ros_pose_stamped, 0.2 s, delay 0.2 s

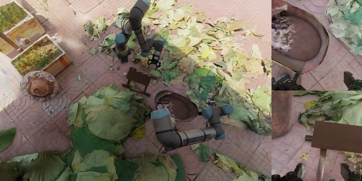R -203 -183 211, 51 46 -73, 73 -68 8, 78. L -343 482 395, 7 -11 -99, -92 37 -11, 87. Camera 295 418 1712, -14 -29 -95, -90 44 0
right_pose: {position: {x: -0.2033, y: -0.1832, z: 0.2114}, orientation: {x: -0.846, y: -0.386, z: -0.350, w: 0.111}}
right_gripper: {position: 0.0782}
left_pose: {position: {x: -0.3435, y: 0.4816, z: 0.3945}, orientation: {x: 0.556, y: -0.828, z: 0.067, w: 0.001}}
left_gripper: {position: 0.0873}

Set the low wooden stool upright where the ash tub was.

right_pose: {position: {x: -0.1847, y: -0.1871, z: 0.1790}, orientation: {x: -0.863, y: -0.322, z: -0.362, w: 0.142}}
right_gripper: {position: 0.0778}
left_pose: {position: {x: -0.3434, y: 0.4818, z: 0.3945}, orientation: {x: 0.556, y: -0.828, z: 0.067, w: 0.001}}
left_gripper: {position: 0.0876}
